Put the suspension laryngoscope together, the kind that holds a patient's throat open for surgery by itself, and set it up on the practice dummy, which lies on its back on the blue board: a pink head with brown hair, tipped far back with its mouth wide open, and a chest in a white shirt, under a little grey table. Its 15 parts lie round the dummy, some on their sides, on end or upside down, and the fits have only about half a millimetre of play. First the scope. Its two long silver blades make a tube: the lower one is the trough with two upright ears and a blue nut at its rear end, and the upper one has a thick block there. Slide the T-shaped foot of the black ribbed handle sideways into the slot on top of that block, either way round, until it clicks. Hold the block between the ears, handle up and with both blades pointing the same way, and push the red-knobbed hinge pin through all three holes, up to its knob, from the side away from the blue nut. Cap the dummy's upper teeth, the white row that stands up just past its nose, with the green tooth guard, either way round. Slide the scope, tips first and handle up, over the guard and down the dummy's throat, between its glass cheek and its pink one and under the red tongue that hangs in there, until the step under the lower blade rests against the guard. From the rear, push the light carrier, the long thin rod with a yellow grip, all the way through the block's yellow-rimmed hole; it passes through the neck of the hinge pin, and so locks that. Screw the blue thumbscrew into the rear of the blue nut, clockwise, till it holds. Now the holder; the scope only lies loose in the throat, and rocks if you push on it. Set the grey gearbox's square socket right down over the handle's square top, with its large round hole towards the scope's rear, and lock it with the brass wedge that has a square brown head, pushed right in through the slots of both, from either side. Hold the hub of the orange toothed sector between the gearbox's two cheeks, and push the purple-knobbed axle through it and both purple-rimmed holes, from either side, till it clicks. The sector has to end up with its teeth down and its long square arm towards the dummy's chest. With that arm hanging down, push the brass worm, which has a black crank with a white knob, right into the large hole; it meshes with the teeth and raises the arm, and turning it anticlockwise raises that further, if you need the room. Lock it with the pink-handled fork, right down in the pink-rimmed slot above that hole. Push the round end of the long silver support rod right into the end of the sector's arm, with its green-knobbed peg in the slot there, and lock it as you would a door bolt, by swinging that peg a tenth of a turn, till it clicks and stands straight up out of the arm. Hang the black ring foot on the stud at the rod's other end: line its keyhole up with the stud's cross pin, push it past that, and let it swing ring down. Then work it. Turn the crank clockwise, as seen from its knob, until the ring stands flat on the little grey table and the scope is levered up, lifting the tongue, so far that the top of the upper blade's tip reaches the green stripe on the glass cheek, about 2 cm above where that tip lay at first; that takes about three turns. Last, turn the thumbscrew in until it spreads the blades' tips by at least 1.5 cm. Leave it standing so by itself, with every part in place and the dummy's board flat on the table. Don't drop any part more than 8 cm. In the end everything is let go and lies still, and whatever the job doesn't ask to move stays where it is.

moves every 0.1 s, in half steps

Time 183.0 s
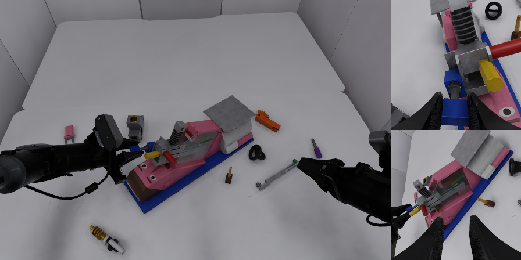C551 R549606318449547572570572502024 L465634347565555552544528415022

L506502500532522523490
L504502500532522523490
L504502500532520523490
L504502500532520523490
L504502500534520523490
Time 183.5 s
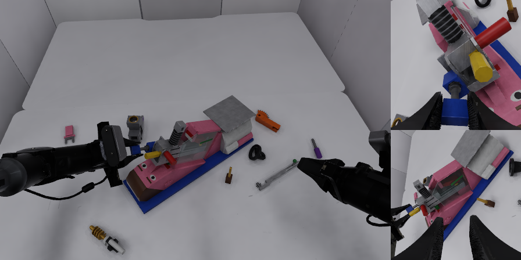C551 R549606318449547572570572502024 L465635347565554554521555419022

L504504500535520521490
L504502500533520521490
L504502500533520521490
L504502500533520521490
L504502500533520521490
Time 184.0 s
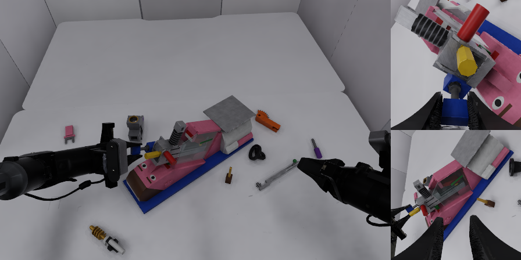C551 R549606318449547572570572502024 L465635347564552556497575434022

L504502500533520521490
L504502500533520521490
L504502500533520521490
L504502500533522521490
L502502500533522519490
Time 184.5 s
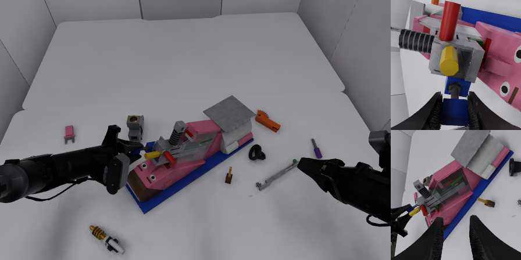C551 R549606318449547572570572502024 L465635347564550558472586456022

L502502500533522519490
L502502500533522519490
L502502500533520519490
L502502500531520516490
L502502500531522516490
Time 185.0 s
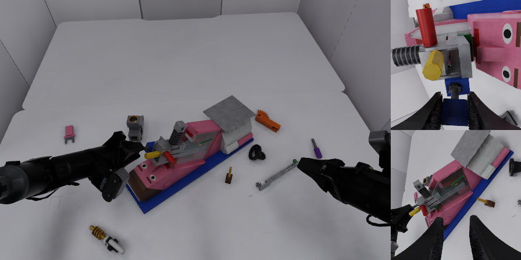C551 R549606318449547572570572502024 L465635347565548559452586484022

L502502500533522519490
L502502500533522519490
L502502500533522519490
L502502500533522519490
L502502500533522519490
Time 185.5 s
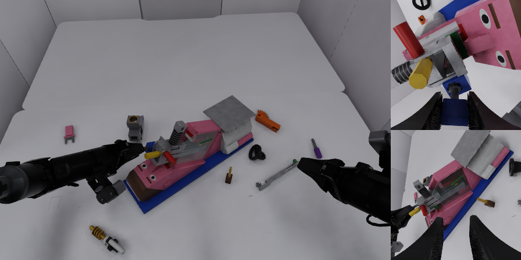C551 R549606318449547572570572502024 L465636347567546559438578510022

L502502500521514510490
L502502500510506501490
hold
L502502500500500494490
L502500500498500494490
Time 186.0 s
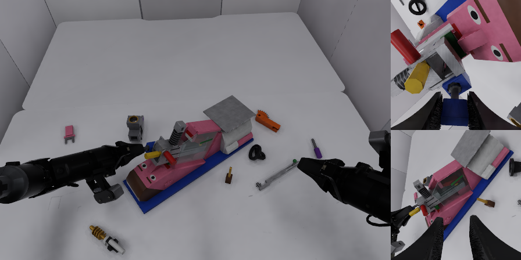C551 R549606318449547572570572502024 L465636347568545559434572522022

L502500498498500494490
L502500498499500492490
L502500498499500492517
L502500498498500494517
L502500498498500496513
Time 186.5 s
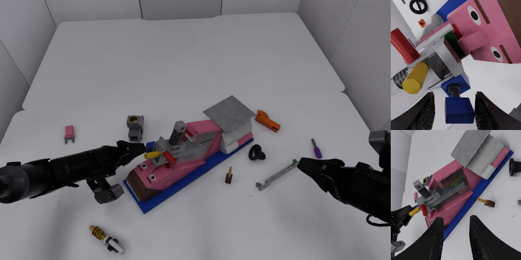C551 R549606318449547572570572502024 L465636347568544559435573521036

L502498496
L500496496
hold
hold
L498500500499510508500
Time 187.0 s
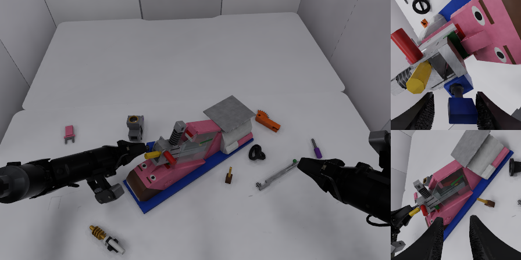C551 R549606318449547572570572502024 L465636347569543558436574522037

L498498502499522516500
L498498502469500490500
L496500502435472461500
L496502500410448439500
L498502502403440432500
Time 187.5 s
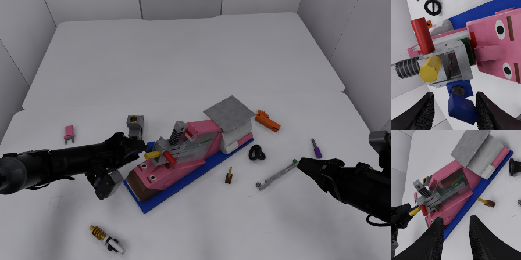C551 R549606318449547572570572502024 L466635347572547551453587486037

L498502502403438430500
L496502502403436430500
L496502502403436430500
L496502504401436430500
L496502502399434428500
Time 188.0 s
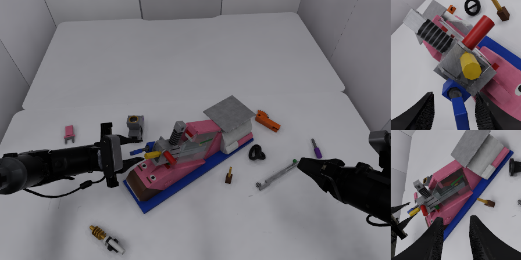C551 R549606318449547572570572502024 L466635347572547551514561422037

L496504502399434428500
L496504502399434430500
L496504502399434430500
L494506502399434430500
L494506502401434432500
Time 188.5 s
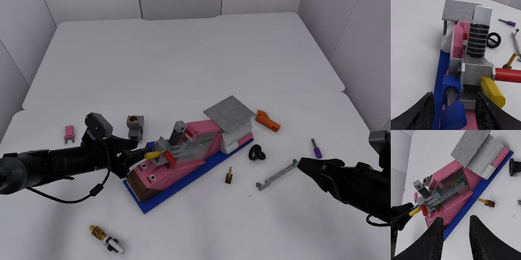C551 R549606318449547572570572502024 L466634348573546551564480426037

L494506502401436432500
L492506499401436432500
L494506500433456455500
L494506500465478479500
L496506498490494497500
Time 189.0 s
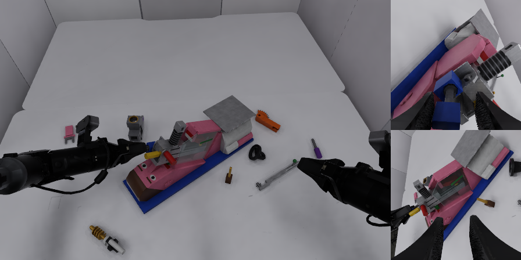C551 R549606318449547572570572502024 L465634348572546551565429472037

L496506498
L496506498
L494506498
L496506500
L496504500
hold
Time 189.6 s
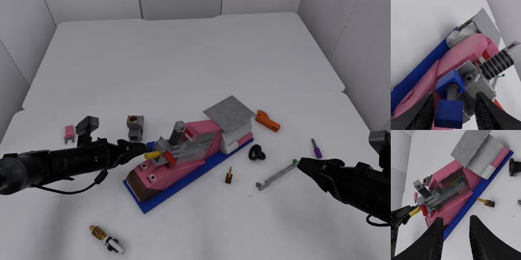C551 R549606318449547572570572502024 L465635348572547551565429473037

hold
hold
hold
L500500500500500500463
L500500500500500500463
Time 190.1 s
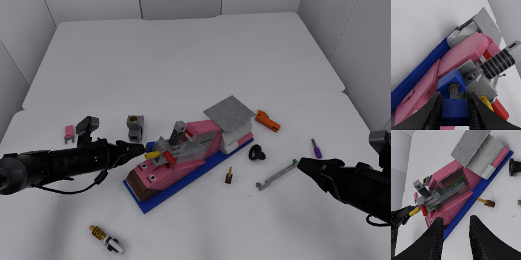C551 R549606318449547572570572502024 L465635348572547551566430473022

L500498500500500500478
L502498500500500500479
L502498500500500500479
L500498500500500500479
L500498500530520522490
L500498500563540545490
L500500500586554561490
L502500502593560567490
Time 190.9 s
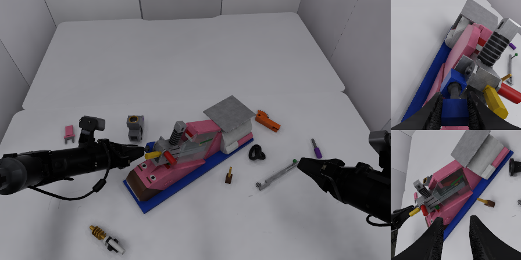C551 R549606318449547572570572502024 L465635348572548551569461439021

L502500502593560567490
L502500502593560567490
L502500502593560567490
L502500502595562568490
L504500502595562568490
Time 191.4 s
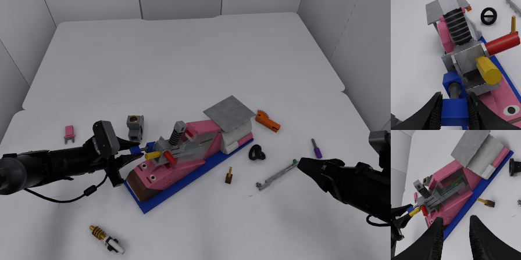C551 R549606318449547572570572502024 L465635348571548551533541415021

L504500502593562567490
L504500502593562565490
L504500502593562565490
L504500502593562567490
L506500502593562567490
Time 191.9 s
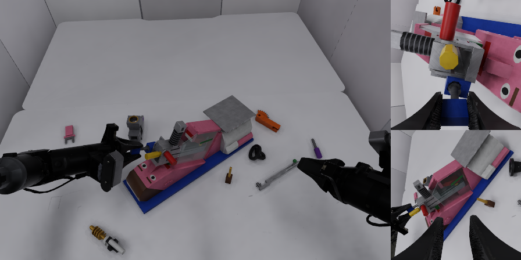C551 R549606318449547572570572502024 L465635348571548552470587460021

L504500502593562567490
L504504500595564570490
L502504500595564570490
L504502500595564570490
L502504502595564570490
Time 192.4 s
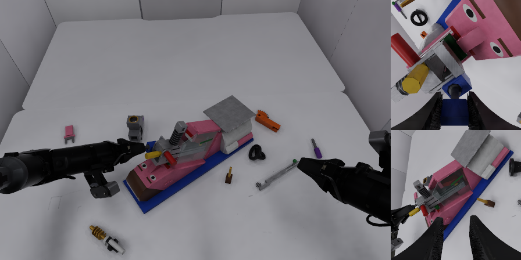C551 R549606318449547572570572502024 L465635348571547552431563537022

L502504502595564570490
L502504502565544547490
L502502500534524527490
L502502500511508509490
L500502500504504504490
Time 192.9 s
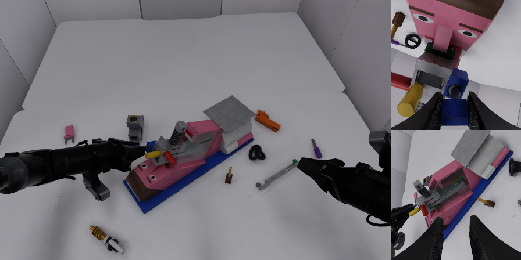C551 R549606318449547572570572502024 L465636348571547552432528568022

L500502500502504504517
L500502502502502502517
L500502502502502502513
L500498504
L500498504
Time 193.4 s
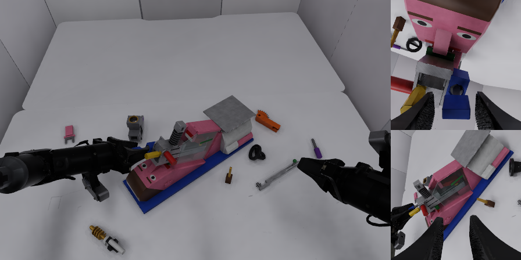C551 R549606318449547572570572502024 L465636348571548551433525570037

L500500504
hold
L500500502466478475500
L500500500434456451500
L500500500411440433500
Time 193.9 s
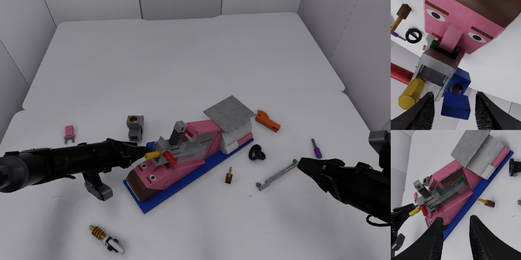C551 R549606318449547572570572502024 L465636348571548551430548553037

L500502500403436428500
L500502500401434426500
L500502500399434426500
L500502500399434426500
L498502500397434426500
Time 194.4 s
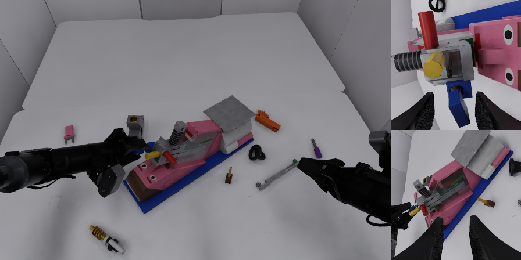C551 R549606318449547572570572502024 L466636348572548551459588475037

L498502500397434426500
L498502500397432426500
L500502500399434426500
L500502500399434426500
L500502498399434426500
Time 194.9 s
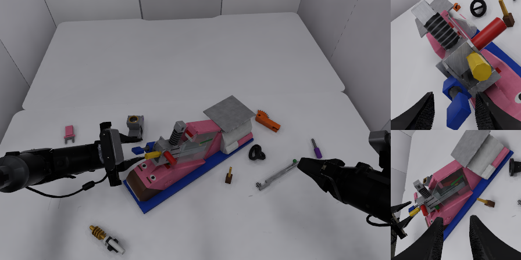C551 R549606318449547572570572502024 L466635348572548551524551418037

L500502498397432426500
L498504498397432426500
L498504498397432426500
L500502496432454449500
L500502496464476473500
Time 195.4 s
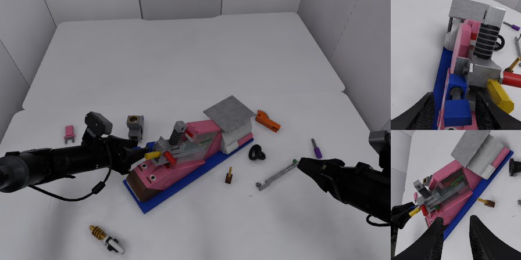C551 R549606318449547572570572502024 L466635349572547551566479428037

L500504494487492491500
L500502494494496496500
L500502494
L500502494
hold
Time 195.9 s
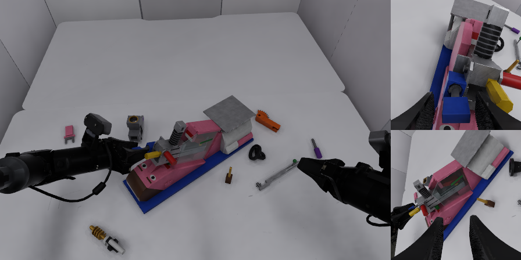C551 R549606318449547572570572502024 L466636348572548551567475430037

hold
hold
hold
hold
L500498500500500500463
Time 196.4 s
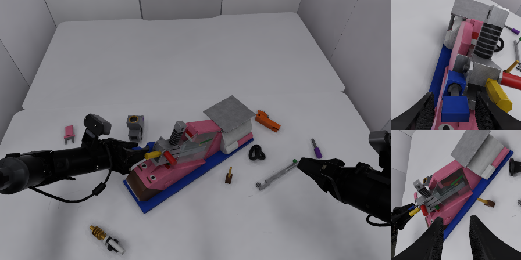C551 R549606318449547572570572502024 L466636348571548551567474431029

L500500500500500500463
L500500500500500500478
L500500500500500500479
L500500500500500500479
L500500500500500500479
L500500500532522523490
L502500502565542547490
L502500502589558565490
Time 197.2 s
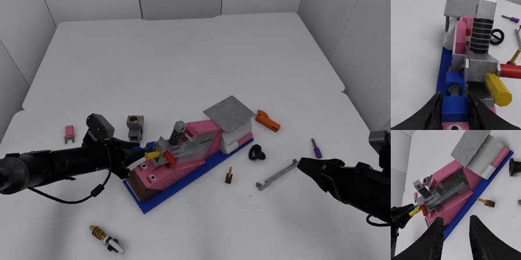C551 R549606318449547572570572502024 L466636348571548551559498419021

L502500502597564572490
L502500502599566572490
L502500502599566572490
L504500502601566572490
L504500502601566572490
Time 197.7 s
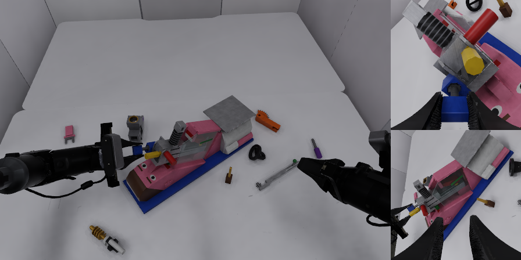C551 R549606318449547572570572502024 L465636348571548552503572430021

L504500502599568572490
L504502500599566572490
L504500502599566572490
L504502500599568574490
L504502500599568574490
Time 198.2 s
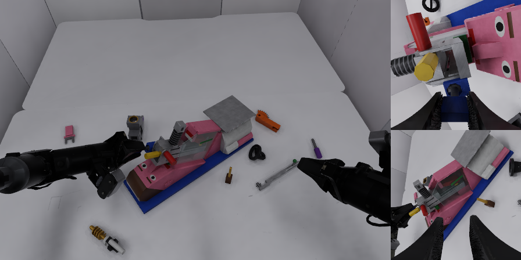C551 R549606318449547572570572502024 L465636348571548552443582501021

L504502500599568574490
L504502500599568574490
L504502500601568574490
L504502500568548551490
L502502500536528529490
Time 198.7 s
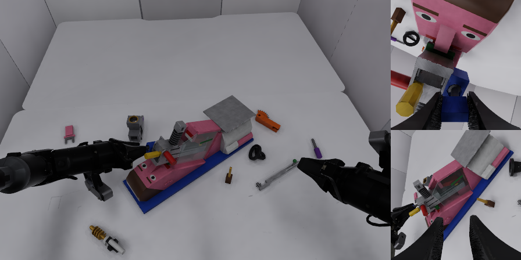C551 R549606318449547572570572502024 L466636349571548553431532565021

L502502500511512509490
L502502500506506504490
L502502500504506504490
L502502500504506504516
L502502500502504502516
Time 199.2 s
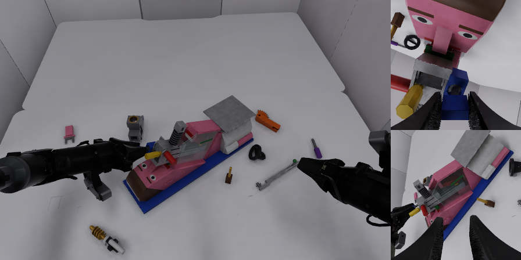C551 R549606318449547572570572502024 L466636349571548552432528568029

L502502500502502502513
hold
hold
hold
hold
L479484486498498498500
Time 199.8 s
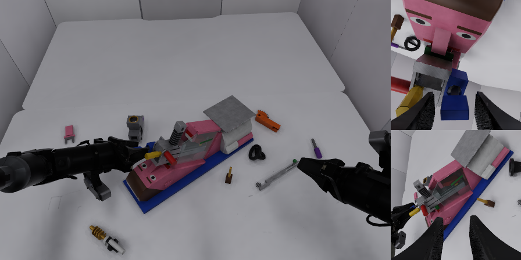C551 R549606318449547572570572502024 L466636348571548552432526569036

L458470471496494496500
L456470467494494496500
L492444475500490502500
L527418488505486510500
L558402500511482511500
